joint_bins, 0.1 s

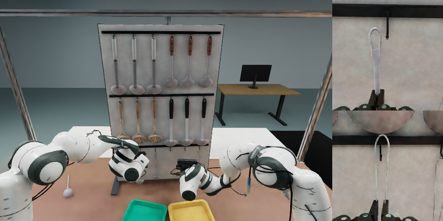R joints 28 26 17 -114 -122 120 141, 639 -122 249, 99 -5 -17, -5 -100 0, 10. L joints -29 12 -7 -122 103 144 -127, 610 196 246, 86 7 -50, 8 -100 1, 6. Camera -394 -2 1057, 92 1 -38, 2 -100 0

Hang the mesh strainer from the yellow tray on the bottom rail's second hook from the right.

129 130 127 130 127 126 129 0 128 128 128 128 128 128 128 0
